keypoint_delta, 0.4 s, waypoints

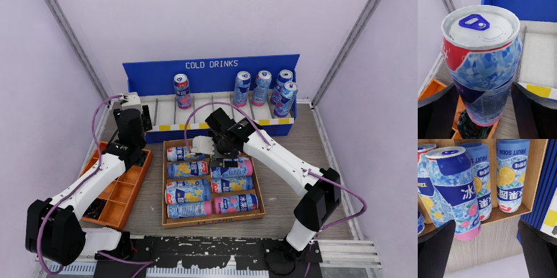R 58 701 404, -23 93 29, -5 -30 95, 80. L -297 632 522, -32 22 92, 94 13 30, 64. Camera 892, -1 83 56, 100 2 0

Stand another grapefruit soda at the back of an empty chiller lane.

R507510490526499462518523477 L502492507466481491543495516
